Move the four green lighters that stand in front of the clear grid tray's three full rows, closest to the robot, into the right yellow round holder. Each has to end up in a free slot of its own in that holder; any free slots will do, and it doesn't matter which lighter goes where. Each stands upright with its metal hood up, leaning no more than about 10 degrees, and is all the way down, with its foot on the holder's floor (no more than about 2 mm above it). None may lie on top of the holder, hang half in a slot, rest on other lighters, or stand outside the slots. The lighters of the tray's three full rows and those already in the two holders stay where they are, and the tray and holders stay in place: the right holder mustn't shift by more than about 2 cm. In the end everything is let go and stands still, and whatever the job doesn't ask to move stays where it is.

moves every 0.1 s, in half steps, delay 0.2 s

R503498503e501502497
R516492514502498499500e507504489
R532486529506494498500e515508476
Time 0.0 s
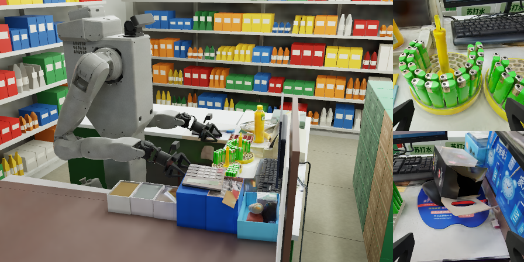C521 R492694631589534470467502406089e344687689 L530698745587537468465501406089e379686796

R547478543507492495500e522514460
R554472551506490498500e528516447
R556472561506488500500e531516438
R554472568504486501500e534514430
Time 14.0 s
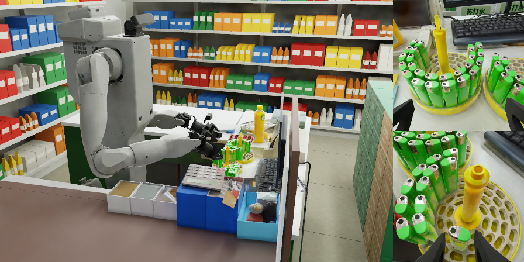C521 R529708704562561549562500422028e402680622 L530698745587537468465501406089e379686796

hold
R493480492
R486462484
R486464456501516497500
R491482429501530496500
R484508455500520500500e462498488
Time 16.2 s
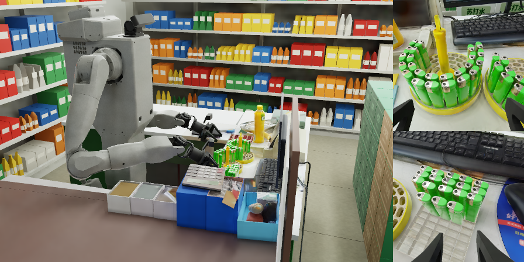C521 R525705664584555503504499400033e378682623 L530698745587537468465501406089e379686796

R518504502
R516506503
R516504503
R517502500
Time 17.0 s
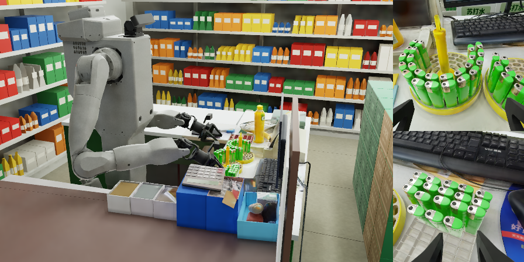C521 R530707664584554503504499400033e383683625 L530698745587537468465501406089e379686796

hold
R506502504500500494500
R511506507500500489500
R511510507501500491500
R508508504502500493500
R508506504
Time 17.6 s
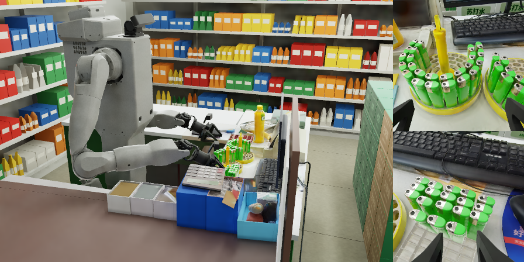C521 R532708665587549503504499400033e383683625 L530698745587537468465501406089e379686796

R508508505501500496500
R508508505
R505504502
R504498499
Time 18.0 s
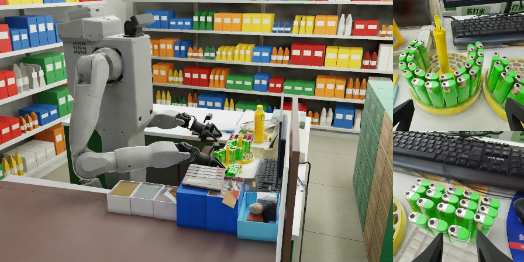C521 R533709666588547504504500400033e383684626 L530698745587537468465501406089e379686796

R501498497
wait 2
R502500499500500500493
R504500499500500500493
R504500499500500500481
R502500499500500500485
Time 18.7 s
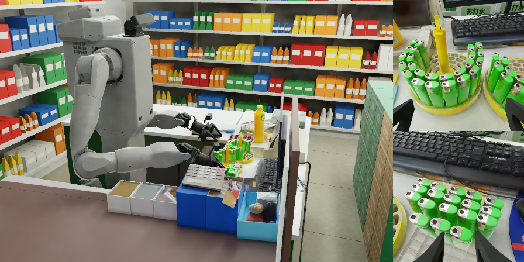C521 R534709666588547504504500400026e383684626 L530698745587537468465501406089e379686796

R501500502500500500493
R501500502500500500493
R502500499500500500493
R499488498
R496476499
R495468498
R494460502
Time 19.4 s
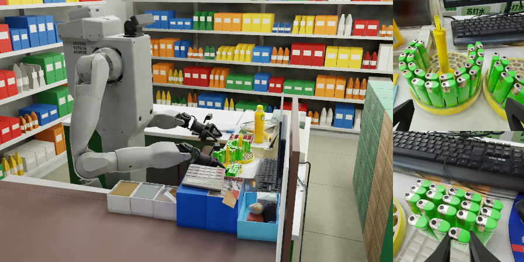C521 R534708666588547504504500400018e384684626 L530698745587537468465501406089e379686796

R474462516500494494490
R453462530498488490490
R461480521499490492490
R465498538498484490490
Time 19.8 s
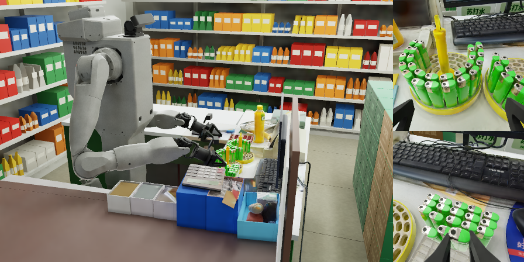C521 R531699668590542507508499400018e382683624 L530698745587537468465501406089e379686796

R468498552498476484490
R476500540500482489490
R479502535498484488490
R480500552498478482490
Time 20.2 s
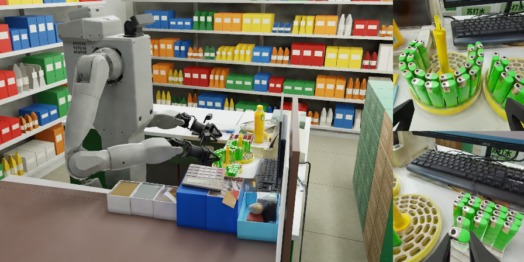C521 R524699678592535520521499402018e377680620 L530698745587537468465501406089e379686796

R482504545500482489490
R483506542498484490490
R484500550498480482490
R484506544498482488490
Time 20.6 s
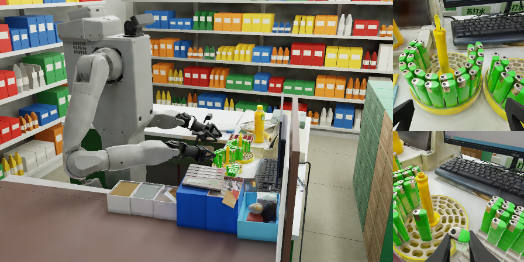C521 R521697687592525531533495406018e375679619 L530698745587537468465501406089e379686796

R487506534498486490490
R489502536500486487490
R488502538500486489490
R491504527500490494490
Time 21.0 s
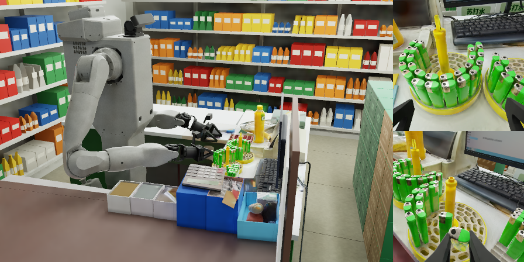C521 R518698697589516542544490411018e376679619 L530698745587537468465501406089e379686796

R497508514499496498490
R500514511
R498516511499500503490
R496514512
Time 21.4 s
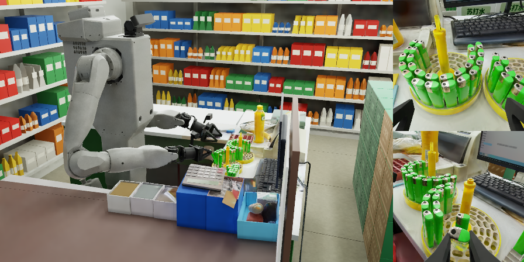C521 R517700701587515546548489413018e376680619 L530698745587537468465501406089e379686796

R498512507499500503490
R498516507
R496516508499500504490
R498510505
